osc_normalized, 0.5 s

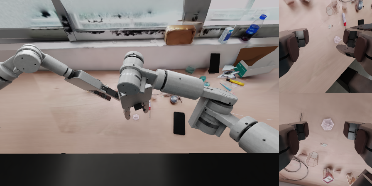R 390 16 60, 0 1 -100, -33 94 1, 101. L 466 148 113, 1 -59 -81, -37 -75 54, 102. Base. Head 0 58. Camera 65 -2 822, 53 0 -85, 0 -100 0

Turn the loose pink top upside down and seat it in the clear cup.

[0.007, 0.045, -0.006, -0.003, -0.003, -0.007, -0.99, 0.032, 0.038, 0.019, -0.010, -0.020, -0.024, -0.99, 0.000, 0.000, 0.000, 0.000, 0.000]
